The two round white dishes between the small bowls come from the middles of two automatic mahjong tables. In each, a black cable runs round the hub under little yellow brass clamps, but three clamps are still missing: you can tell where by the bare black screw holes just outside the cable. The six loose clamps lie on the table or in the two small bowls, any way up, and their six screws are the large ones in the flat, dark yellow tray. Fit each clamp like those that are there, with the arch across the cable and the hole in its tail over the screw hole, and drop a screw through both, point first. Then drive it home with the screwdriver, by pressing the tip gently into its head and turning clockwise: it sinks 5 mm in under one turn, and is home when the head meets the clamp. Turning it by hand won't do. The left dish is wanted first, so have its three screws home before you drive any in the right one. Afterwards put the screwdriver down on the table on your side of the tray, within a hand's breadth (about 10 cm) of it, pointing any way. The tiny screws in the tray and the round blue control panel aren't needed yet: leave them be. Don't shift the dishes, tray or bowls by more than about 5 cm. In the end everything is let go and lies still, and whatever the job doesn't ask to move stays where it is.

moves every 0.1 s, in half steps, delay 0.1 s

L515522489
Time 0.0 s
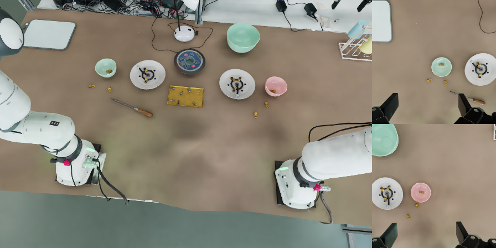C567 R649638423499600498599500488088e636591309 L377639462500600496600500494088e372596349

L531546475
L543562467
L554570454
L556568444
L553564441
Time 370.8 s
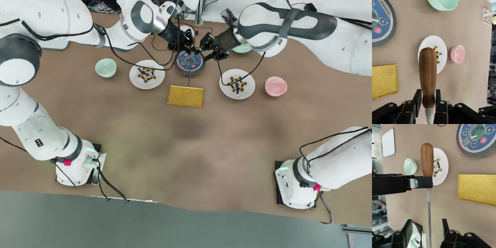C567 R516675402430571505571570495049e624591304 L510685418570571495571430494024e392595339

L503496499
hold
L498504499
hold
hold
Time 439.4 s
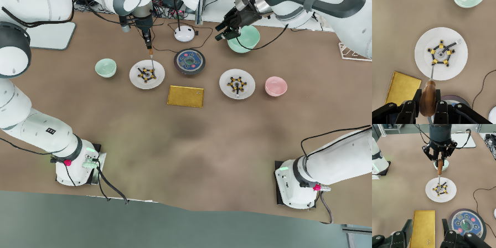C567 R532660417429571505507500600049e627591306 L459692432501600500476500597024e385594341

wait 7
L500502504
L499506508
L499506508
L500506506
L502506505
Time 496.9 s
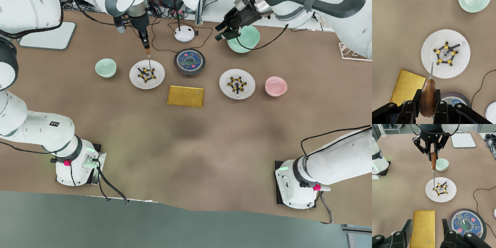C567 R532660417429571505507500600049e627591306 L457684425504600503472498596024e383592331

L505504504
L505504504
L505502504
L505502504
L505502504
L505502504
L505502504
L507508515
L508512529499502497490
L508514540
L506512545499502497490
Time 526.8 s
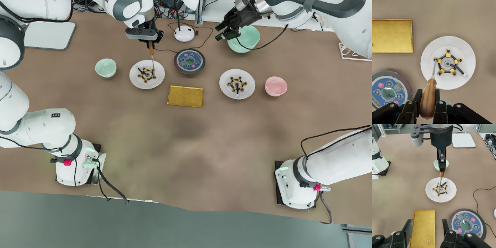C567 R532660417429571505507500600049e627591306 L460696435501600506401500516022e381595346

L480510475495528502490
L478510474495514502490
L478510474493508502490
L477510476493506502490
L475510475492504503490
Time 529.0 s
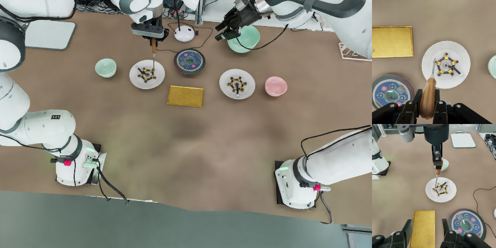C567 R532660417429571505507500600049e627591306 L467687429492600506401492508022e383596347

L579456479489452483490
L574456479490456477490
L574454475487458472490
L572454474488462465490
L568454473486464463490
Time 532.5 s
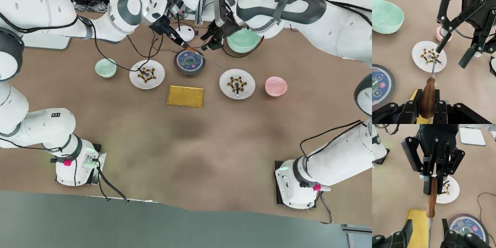C567 R519675419433574504498492600049e619594315 L502679420570572493537456418022e384593339

R485490511 L503466493405398507490
R486492510 L502466494430426503490
R489496506 L501464496430424503490
R494500504 L501464496454448502490
L502464494472468500490
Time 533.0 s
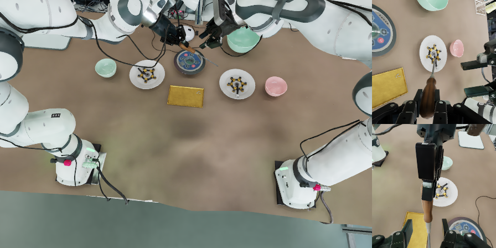C567 R517674420431572505498491600049e619594316 L502679420570572493570431483022e384593339

L504464495490486498490
L505464493499494497490
L505464493
L505464493
L505464493
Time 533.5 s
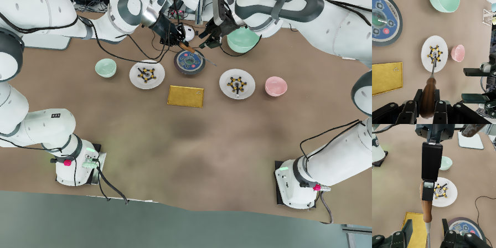C567 R517674420431572505498491600049e618595316 L502679420570572494571430496022e384593338

L503472493
L498482493
L498494495
L496502499
L497508501
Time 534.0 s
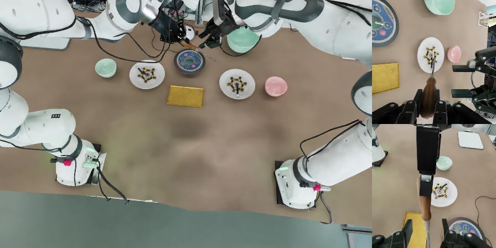C567 R517674420431572505498491600049e618595316 L502674419570571496571430495022e385592333

L499508502
L502508501
L503508499
L504508500
L504506501
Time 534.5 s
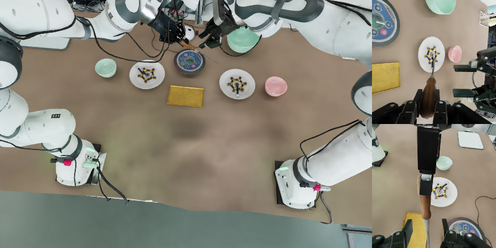C567 R517674420431572505498491600049e618595316 L502674419570571495571430495022e385592333

L506502502
L506502502
L506500502
L506500502
L506498502
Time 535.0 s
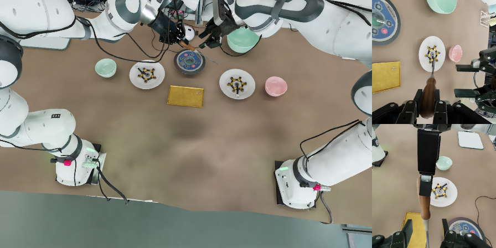C567 R517674420431572505498491600049e618595316 L502675419570571495571430496022e385592334

L506496502
L505496504
L505496504
L503498503
hold
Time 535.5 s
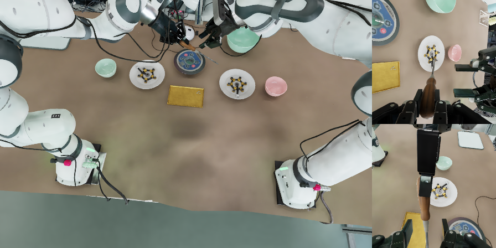C567 R517674420431572505498491600049e618594316 L502675419570571494571429495022e385592334

hold
hold
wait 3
R488514498
R475528497503498499500
R467538496
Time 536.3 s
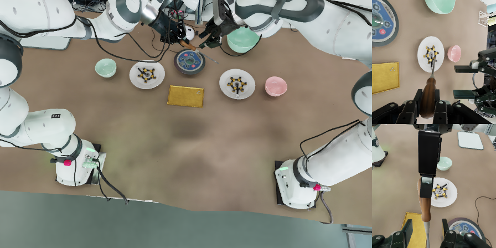C567 R517674420431572505498491600049e618595316 L502675419571571495570429495022e385593335

R463544501
R464544510
R473536515
R476532517504500500500
R476526519
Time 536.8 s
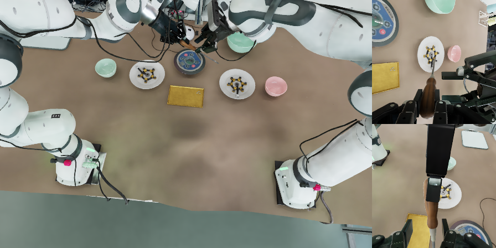C567 R513679417431573504496491600049e616595317 L502675419571571495570429495022e385593335

R476526519
R474526518
R471526519
R471526519504500500500
R475522520
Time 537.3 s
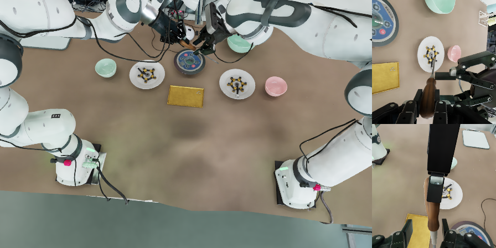C567 R511681417431573504495490599049e615596318 L502675419571571495570429495022e385593335

R477516521
R481512523
R481508523
R481508523
R481508523
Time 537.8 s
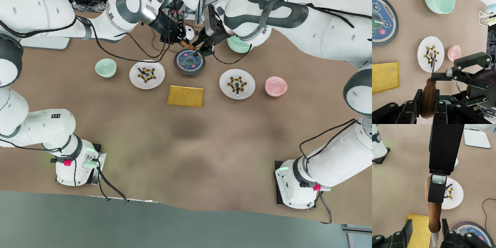C567 R510682417432573504495490599049e614596319 L502675419571571495570429495022e385593335

R484508520
R488508515
R494506510
R498500506
R502496501
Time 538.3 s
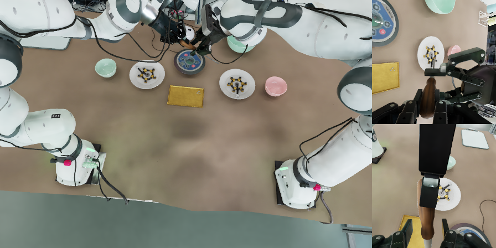C567 R507684420432573505495489599049e613598322 L502675419571571495570429495022e385593335

R505494498
R505496498
R506498496
R504498495
R503498493
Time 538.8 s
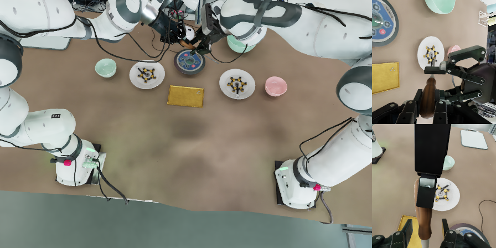C567 R507684420431572505496488599049e613598322 L502675419571571495570429495022e385593335

R503498493
R503498493
R504498495
R504498495
R504498495500500500460
R504498495500500500460
R504498495500500500460
R504500495500500500468
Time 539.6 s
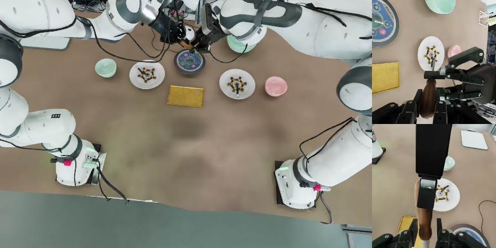C567 R507684420431572505495488599029e613598322 L502675419570571495571429495022e385593335

R506500496500500500476
R505500498500500500476
R503500497500500500476
hold
hold
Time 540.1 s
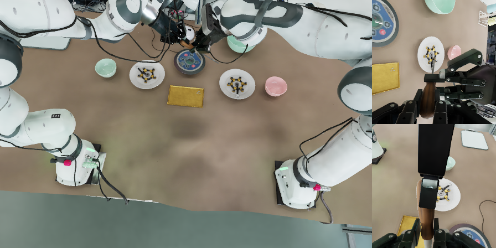C567 R508684420431572505495488599024e613597321 L503675419570571495571429495022e385593335

hold
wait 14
L497500501500500500527
L497500501500500500527
L497500501500500500527
L500498500500500500518
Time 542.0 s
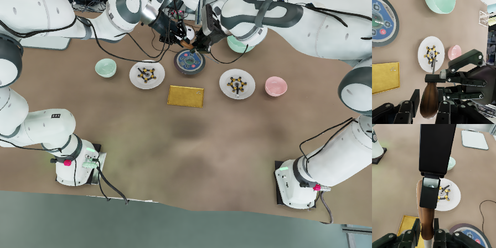C567 R508684419431572505495488599024e613597321 L502675419570571495571429495037e384593335

L507496494500502500506
R495500502 L510496491
R495502502 L509496493
R495502502 L511496494
R495502502 L510494495
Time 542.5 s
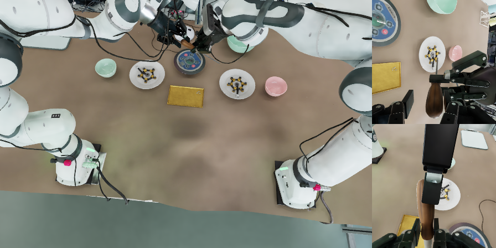C567 R509683419431572505495488599024e613597321 L501676420570571494571429496049e384593335

R495502502 L507494498
R495502502 L504496501
R495502502 L500498504
R495502502 L479478505
R495502502 L457458505
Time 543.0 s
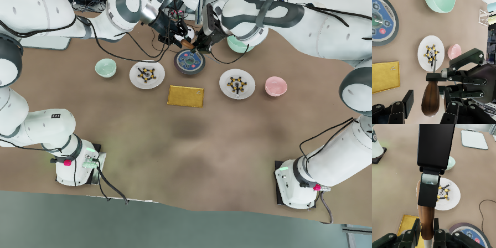C567 R508683419431572505495488599024e613597321 L502675419570571494571429495049e385592334

R495502502 L435438507
R497502503 L420424508
R497502503 L423426505
R497506501499500502490 L447446499
R496510499500500504490 L470470495
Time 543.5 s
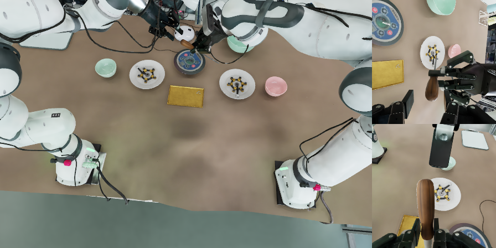C567 R508683419431572505495488599024e613597321 L493665421569572493572430495049e385591327

R496508499472528506490 L486490492
R498508499446556507490 L492500493
R503506499422580507490 L491504495
R503504499412590507490 L488504498
R503502499409594508490 L490500498
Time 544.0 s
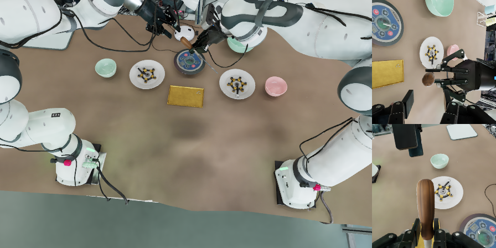C567 R507684419430571505522515596024e613597321 L491663420570571494571430495049e386591323

R503502499407594507490 L492496499
R503502497416584506490 L509510476
R503502497425576506490 L527526452
R503502497436566505490 L537540437
R503504497452548503490 L537540443
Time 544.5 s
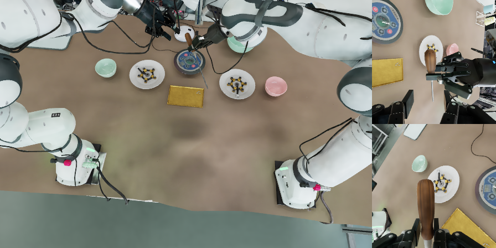C567 R507684419430571505563559551024e613597321 L491664417571570493570429495049e386591320

R503504497458542503490 L533538453
R503504497463536503490 L529532462
R503504497467534502490 L527528470
R504504495471528502490 L527524474
R504502495474524501490 L526520478
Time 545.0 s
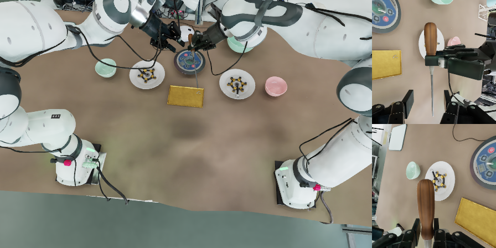C567 R507684419429571506570569519024e612597321 L496670407570571493571429495049e388592315

R504502495478522500490 L524518481
R504502495480518501490 L521514484
R504502495483516500490 L520514486
R504502495483516500490 L520512486
R504502495483516500490 L521512484
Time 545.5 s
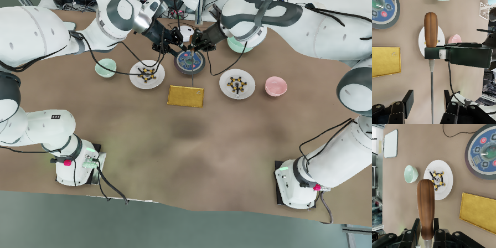C567 R507684419430571506571570504024e612597321 L498673404570571493571429495049e388592313

R504502495487512501490 L520510488
R504502495491508501490 L517508494
R506502496494506500490 L514506497
R506504496494504500490 L513504499
R504504495494504500490 L513502499
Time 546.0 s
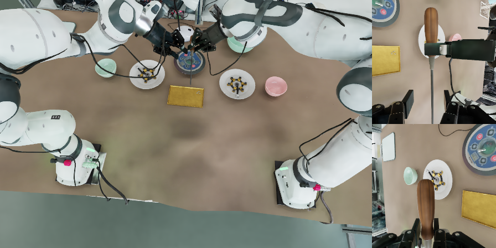C567 R507684420429571506571571497024e612597321 L498674402570571493571429495049e388592313

R504502495 L513502499
R502502494 L513502499
R502500494 L510502497
R501498496 L506502500
L504502501
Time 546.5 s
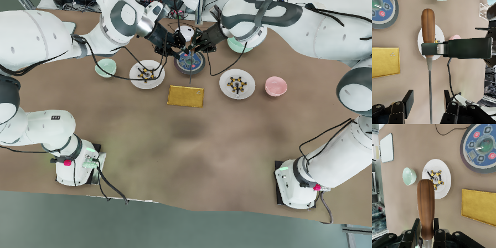C567 R508685419430571505571571494024e612597321 L500674402570571495571430494049e388592312

hold
hold
hold
hold
hold
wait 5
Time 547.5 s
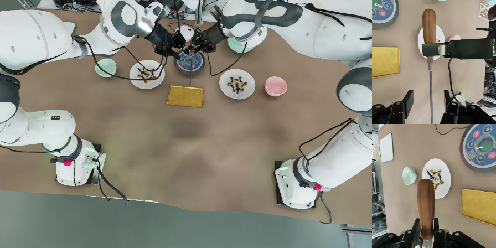C567 R508685419430571505571571494024e612597321 L500674402570571495571430495049e388592313

L502496501
L502496501
L502496501
L502496501
hold
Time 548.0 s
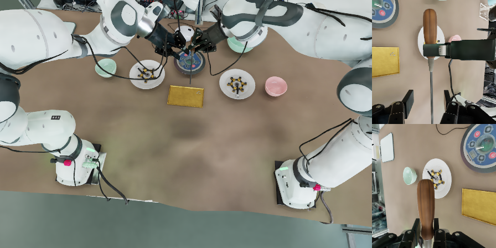C567 R508684419429571505570571494024e613597321 L500674402570571494571429495049e388592313

hold
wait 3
L511514498
L525526497
L536534496
L537536497497500501500
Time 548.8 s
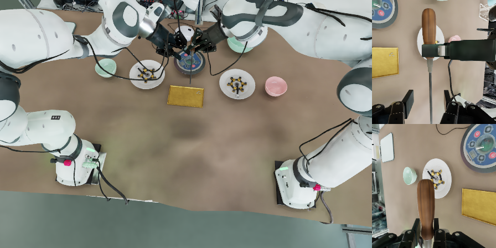C567 R508684419429571505570571494024e613597321 L502676402570571495571429495049e388592315

L532530499
L522520504
L518516505
L513514505
L514514503
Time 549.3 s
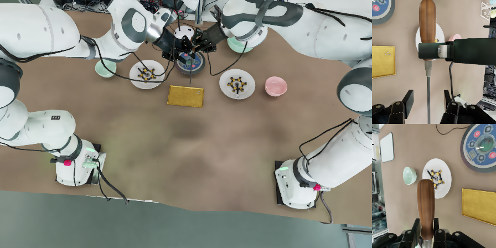C567 R508684419429571505570571494024e613597321 L507680402571570494570429497049e388592323

L515514501
L515516499
L515514499
L511512500
L506506500
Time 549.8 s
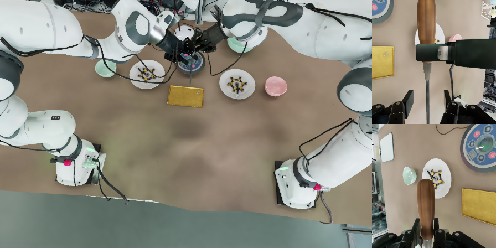C567 R508684419429571505571571494024e613597321 L509683402571570494570429497049e387592327

L502504501
hold
hold
L499502502501500503460
L499502502502500501460
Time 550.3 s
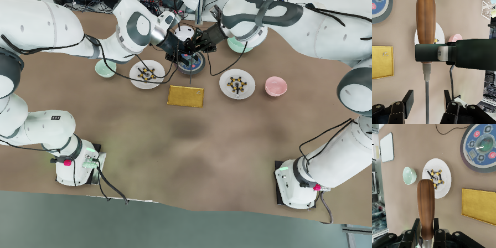C567 R508684419429571505571571494024e613597321 L510683402571570494570429497048e387592329

L500500500500500500460
L500502500500500500469
L500502500500500500484
L500500500500500500493
L500500500500500500495
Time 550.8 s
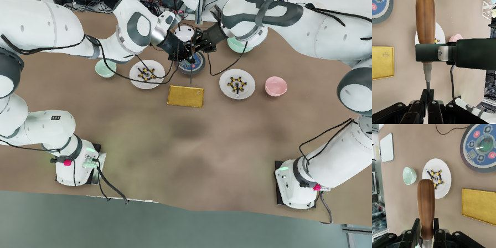C567 R508684419429571505571571494025e613597321 L510683402570571494571429496006e387592329

L500500500500500500495
L500500500500500500495
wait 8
R500500500500500500525
R500500500500500500525
R500502500500500500525
R500500500500500500517
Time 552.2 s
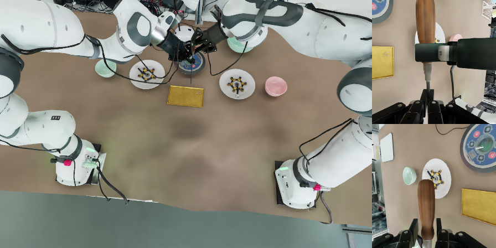C567 R508684419430571505571571494038e613597321 L510683401570571494571429496006e387592329

L497500503
L496500505
L497500503
hold
hold
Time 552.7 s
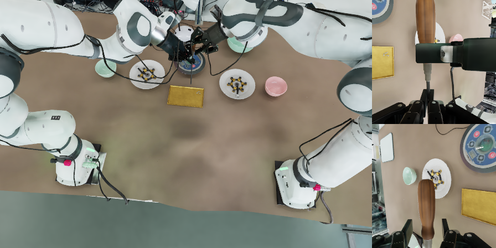C567 R508684419430571505571571494049e613597321 L510683402570571494571429497006e387592329

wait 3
R520480497
R542458497
R562440494
R576428491
R573434487
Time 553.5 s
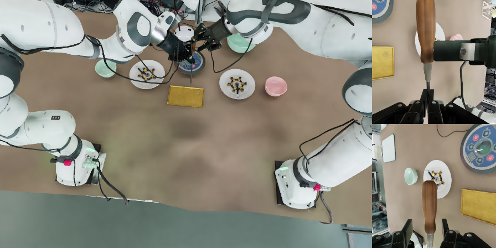C567 R512679420429570505570571495049e615596319 L510683402570571494571429497005e387592329

R568442485 L485514522
R560454484 L473530543
R554462487 L461544562
R542472490 L465544557
R528486494 L471544553
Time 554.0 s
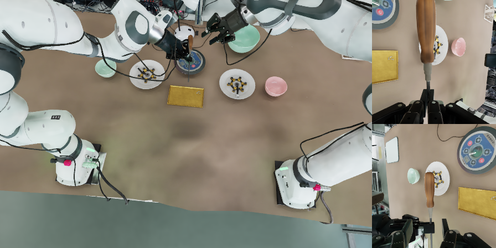C567 R523667418429570505570571495049e622593311 L506686407570571495571430498005e386592332

R515496495 L478538545
R508504497 L483530539
R503506497 L488522536
R503504497 L492516531
L494512528
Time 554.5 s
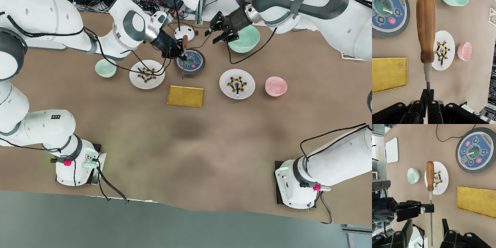C567 R526666418429570505570571495049e624592310 L501693414570571494571430499005e384594340

L495510524
L495508524
L495508524
L495508524
L497508518
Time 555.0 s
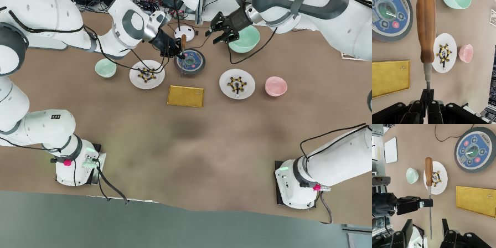C567 R526667418430571505571571494049e624592310 L499695417570571494571430499005e383595344

L499506515536536496495
L502502511567568493495
L503500508591592492495
L504498506600602491495
L505498504604606491495
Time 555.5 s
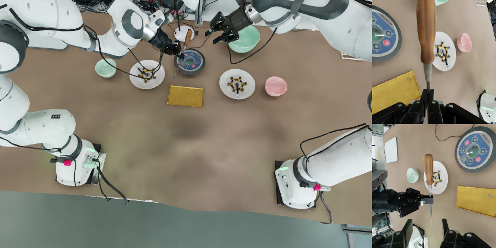C567 R526666417429571505570571494049e624592310 L499696419570571495562436455005e383595345

L506500502606608491495
L504502501606608491495
L504504501606608491495
L502504501575576494495
L501506498544544497495
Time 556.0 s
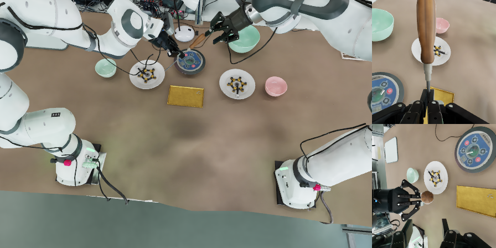C567 R526666417429571505570571494049e624592310 L499695420570571495507486401005e382595346

L501506498520520499495
L501506498509510499495
L501506498506506500495
L499506497504506500495
L499506497
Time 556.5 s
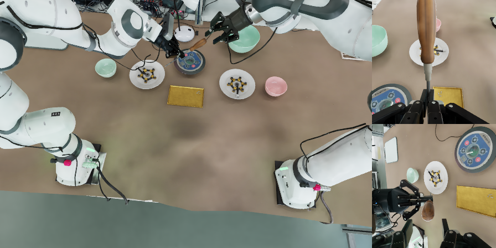C567 R526666417429571505570571494049e624592310 L499695420570571495494499400005e381595347

L499506497
hold
hold
hold
hold
